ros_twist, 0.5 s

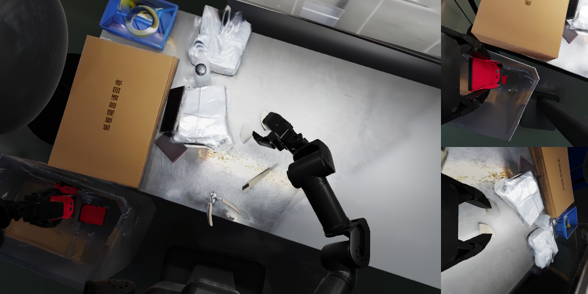R 608 -67 67, 33 53 -78, 86 -50 3, 67. L 200 549 98, 8 -23 -97, -98 -18 -4, 76. Camera 315 15 1502, 13 3 -99, 19 -98 -1

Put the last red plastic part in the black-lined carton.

right_twist: {linear: {x: 0.052, y: -0.028, z: -0.066}, angular: {x: -0.12, y: 0.12, z: -0.06}}
right_gripper: {position: 0.066}
left_twist: {linear: {x: -0.059, y: 0.139, z: -0.152}, angular: {x: 0.23, y: 0.13, z: 0.29}}
left_gripper: {position: 0.055}
